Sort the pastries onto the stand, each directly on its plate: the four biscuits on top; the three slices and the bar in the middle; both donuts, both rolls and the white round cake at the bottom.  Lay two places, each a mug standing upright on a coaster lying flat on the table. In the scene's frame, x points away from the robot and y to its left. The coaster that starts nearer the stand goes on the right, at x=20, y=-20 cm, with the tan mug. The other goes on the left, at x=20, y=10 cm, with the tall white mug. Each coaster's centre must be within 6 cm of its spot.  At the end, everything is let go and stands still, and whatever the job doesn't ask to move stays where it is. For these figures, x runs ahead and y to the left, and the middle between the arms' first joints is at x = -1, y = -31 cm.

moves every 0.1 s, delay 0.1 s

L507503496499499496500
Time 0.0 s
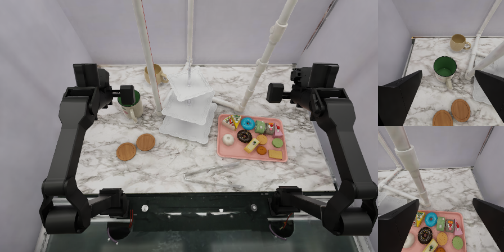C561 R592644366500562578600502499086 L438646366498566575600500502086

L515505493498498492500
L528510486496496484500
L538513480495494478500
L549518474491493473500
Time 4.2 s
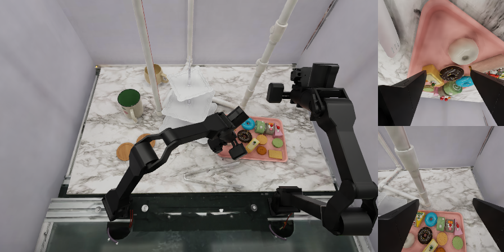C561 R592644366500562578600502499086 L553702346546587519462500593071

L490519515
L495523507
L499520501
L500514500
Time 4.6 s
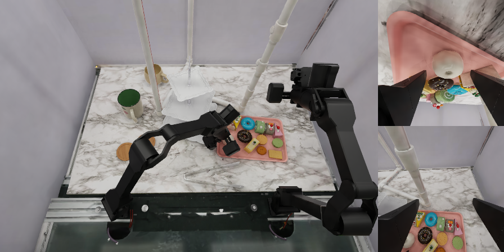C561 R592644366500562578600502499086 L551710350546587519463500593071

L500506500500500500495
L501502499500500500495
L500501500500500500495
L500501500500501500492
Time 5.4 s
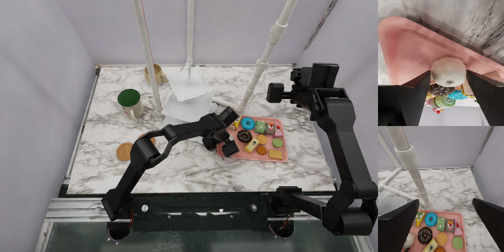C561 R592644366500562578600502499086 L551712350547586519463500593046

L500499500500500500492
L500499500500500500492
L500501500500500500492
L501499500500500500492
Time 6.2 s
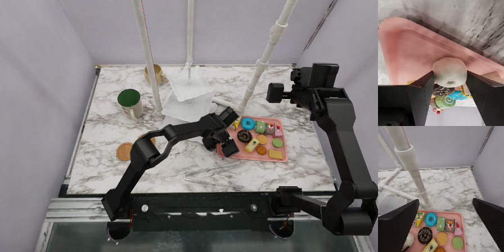C561 R592644366500563578600502499086 L551712350547586519463500593044

hold
hold
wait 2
L500490499
L500480499
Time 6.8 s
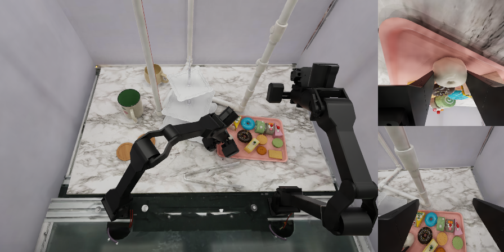C561 R592644366500563578600502499086 L551711350546587519463500593044

L504474491
L508475484
L510478472500501500500
L508481466500502500500
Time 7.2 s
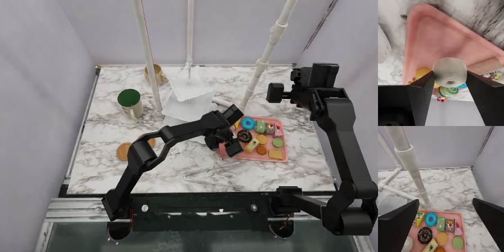C561 R592644366500563578600502499086 L554701344547586519464500593044

L495480459501505502500
L482477456502507504500
L471475456503508504500
L467474456503509504500
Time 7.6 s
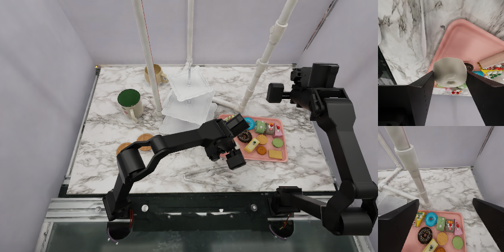C561 R592644366500563578600502499086 L547689325545588516474496596044

L463482469502505503500
L460487481502501502500
L453498503500493501500
L449503516499488501500
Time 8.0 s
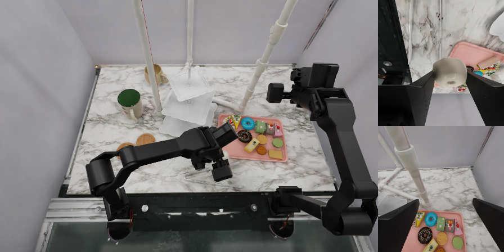C561 R592644366500563578600502499086 L533684319543588518474493596044

L444510529498482500500
L443513533498479499500
L442514537498477498500
L443513537498476498500
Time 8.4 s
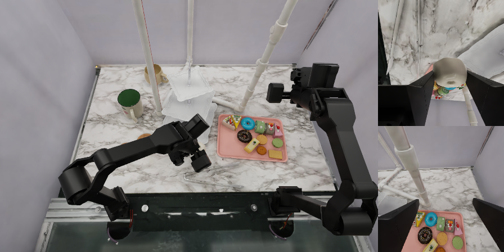C561 R592644366500563578600502499086 L510688331538589527449495586044

L442514536499475498500
L442514536499475498500
L448512533499477498500
L455511529498479498500
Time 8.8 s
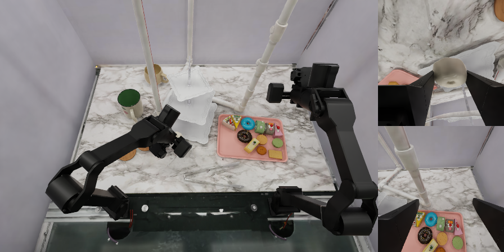C561 R592644366500563578600502499086 L487693346529588538423498563044

L472514526499485499500
L485517527500490499500
L501520525500496500500
L508522524
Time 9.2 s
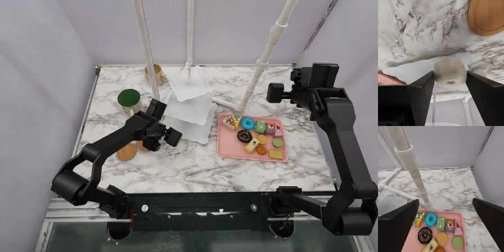C561 R592644366500563578600502499086 L480700356524588541414500550044

L511519519
L509516516
L507511512
L505508510
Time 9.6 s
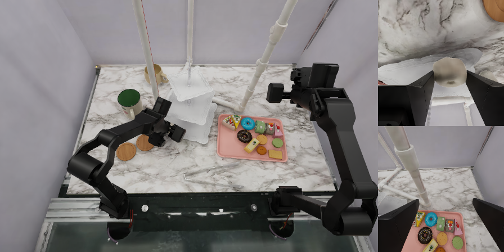C561 R592644366500563578600502499086 L484707362524588541414500551044

L503504505500500499522
L502502502500500499522
L500500500500499500513
hold
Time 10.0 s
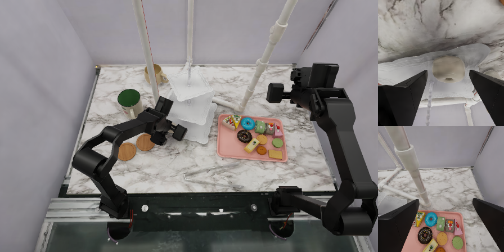C561 R592644366500563578600502499086 L485708364525588541414500551068

hold
hold
hold
L495494494
L491488487
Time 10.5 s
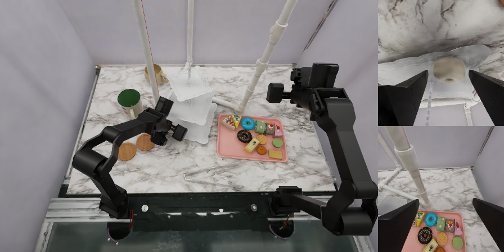C561 R592644366500563578600502499086 L484707363524588541413501550066

L486481477500501501500
L483477472
L477484475499504504500
L474493480497507507500
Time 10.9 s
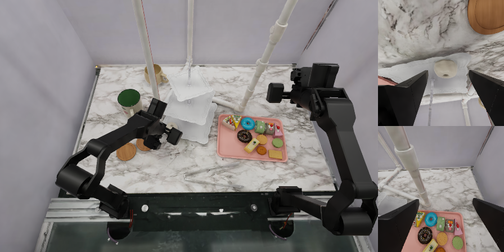C561 R592644366500563578600502499086 L477699354523588541414499551066

L467508488495512512500
L462518492494515514500
L465521493494517513500
L471520491494519511500
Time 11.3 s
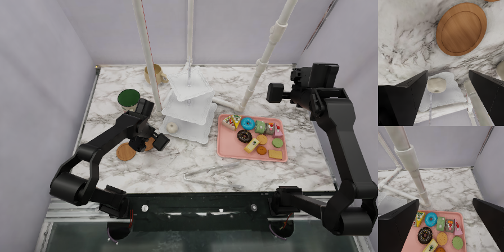C561 R592644366500563578600502499086 L463703350515594530427490567066

L487513486496521508500
L498506482497522506500
L519496474500526505500
L535488468503530503500
